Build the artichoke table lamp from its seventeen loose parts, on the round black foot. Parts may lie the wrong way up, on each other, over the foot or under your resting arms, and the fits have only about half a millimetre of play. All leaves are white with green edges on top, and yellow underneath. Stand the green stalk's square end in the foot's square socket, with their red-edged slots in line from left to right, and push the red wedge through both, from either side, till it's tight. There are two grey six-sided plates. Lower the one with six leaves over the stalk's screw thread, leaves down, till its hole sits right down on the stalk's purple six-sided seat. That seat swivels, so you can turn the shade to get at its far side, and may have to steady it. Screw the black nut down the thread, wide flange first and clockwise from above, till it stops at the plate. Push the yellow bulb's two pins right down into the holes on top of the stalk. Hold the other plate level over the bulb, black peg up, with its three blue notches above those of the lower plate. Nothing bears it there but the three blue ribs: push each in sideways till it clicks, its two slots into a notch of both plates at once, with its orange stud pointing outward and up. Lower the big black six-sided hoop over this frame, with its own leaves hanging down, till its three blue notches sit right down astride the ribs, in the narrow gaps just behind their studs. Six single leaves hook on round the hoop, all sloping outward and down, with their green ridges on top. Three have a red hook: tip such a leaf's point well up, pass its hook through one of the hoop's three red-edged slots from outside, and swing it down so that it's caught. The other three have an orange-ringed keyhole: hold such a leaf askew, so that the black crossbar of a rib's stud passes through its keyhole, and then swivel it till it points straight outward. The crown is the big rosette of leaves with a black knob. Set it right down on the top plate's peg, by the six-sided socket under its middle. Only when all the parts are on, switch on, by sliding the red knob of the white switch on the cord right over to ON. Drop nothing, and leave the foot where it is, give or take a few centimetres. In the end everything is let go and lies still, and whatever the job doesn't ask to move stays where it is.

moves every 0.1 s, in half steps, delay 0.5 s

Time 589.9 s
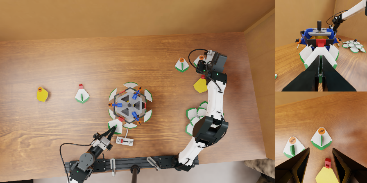C583 R599762322509587548598500481056 L477733235561513578579499439005

L492498506500492500515
L492496506500492500500
L492496506500494500500
L492496504500494500500
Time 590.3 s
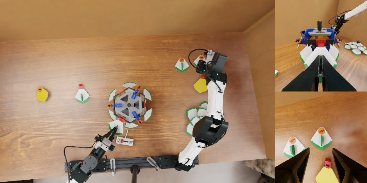C583 R599762322509587548598500481056 L478733235557513581582497443011

L494494504
L494494504
L494494504503494499500
L494494504
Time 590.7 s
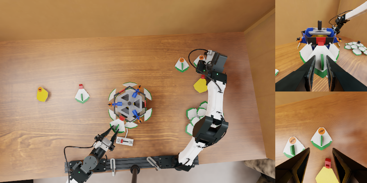C583 R599762322509587548598500481056 L477733235556513582582497444026

L492494499502494501500
L487492495502494501500
L486492493502494501500
L486488493503494499500
L486488493503494499500
L487486495503494499500
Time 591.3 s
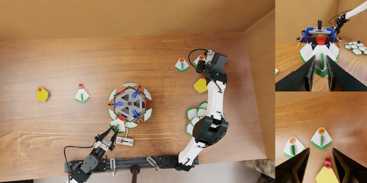C583 R599762322509587548598500481056 L477733235556513582582497444026

L489484500503492497500
L490484503503492497500
L492486504503494499500
L492486506503494499500
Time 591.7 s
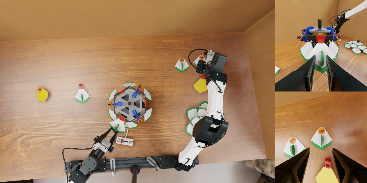C583 R599762322509587548598500481056 L476734233556514581582497443026

L492488504503494499500
L494488504503494499500
L494488504503494499500
L492488504503494499500
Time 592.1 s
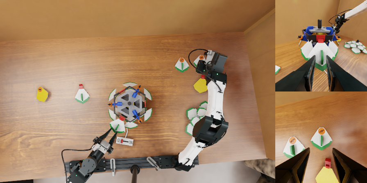C583 R599762322509587548598500481056 L476734232556514581582497444026

L492488504503494499500
L492488504503494499500
L492488504503494499500
L492488504503494499500
L494488504503494499500
L494490504
L494490504
L494490504
L495490502
L497490503
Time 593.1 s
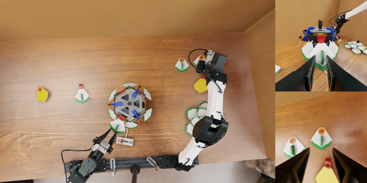C583 R599762322509587548598500481056 L475733232556513582583497444026

L494490504
L495490502
L497490503
L495490502
L495490502
L495490502
L497490503
R502520513502500501485 L497490503
R502536524503498503485 L497490503
R502542524501498503493 L497490503
R503554522497498503486 L497490503
R502544524499500502486 L497490503
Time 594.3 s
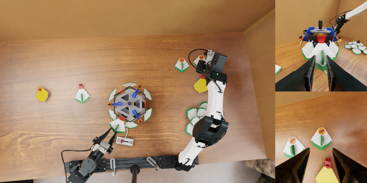C583 R599762322509587548598500481056 L475733232555513582583497445026

R503534527502500501493 L497490503
R503528522 L497490503
R502524520 L497490501
R502524520 L499490502
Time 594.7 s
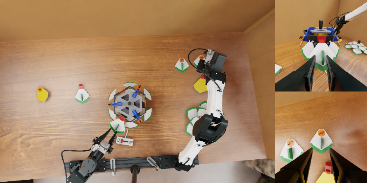C583 R599765324509587549598500481038 L475733232555513583583497445026

R502524520 L497490501
R502524520 L497490503
R500526517 L497490503
R499522515 L497490503
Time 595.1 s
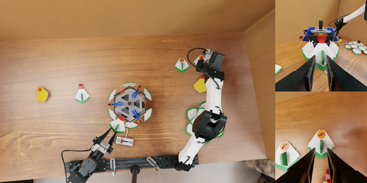C583 R600771326509587549598500481028 L475733232555513583583497445026

R500516513 L497490503
R499512510 L497490501
R499510510 L499490502
R499510508 L499490502
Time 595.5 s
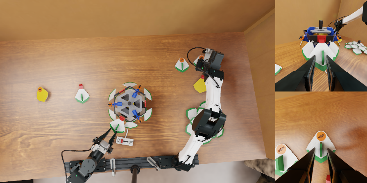C583 R601773328509587549598500481028 L475733232555513583583497445026

R499512508 L499490502
R497510508 L497490501
R497510508 L497490503
R497510508 L497490503
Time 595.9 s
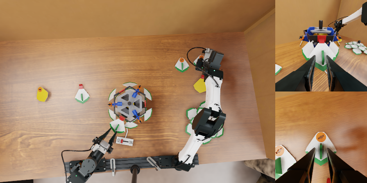C583 R601774328509587549598500481028 L475733232555513583583497445026

R499512508 L497490501
R497510508 L499490502
R497510508 L497490501
R498508506 L497490503
R497508508 L497490503
R498510506 L497490501
R498508506 L497490501
R498508506 L497490503
R498508506 L497490503
R498508506 L497490503
R498508506 L497490501
R498508506 L499490502
R497508503 L499490502
R497506503 L497490503
R497502503 L497490503
R497500503 L497490501
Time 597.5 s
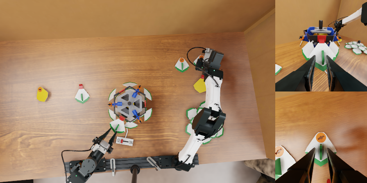C583 R601774329510587549598500481028 L475733232555513583583497445026

L497490501
L497490503
R497500503501500503472 L497490503
R497500503501500503472 L497490501
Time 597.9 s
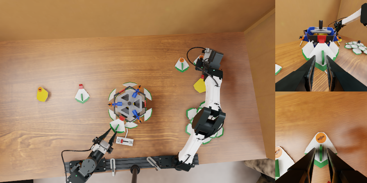C583 R601775329509587549598500481028 L475733232555513583583497445026

R497500501501500503492 L499490502
L497490501
L497490503
L497490503
L497490503
L497490501
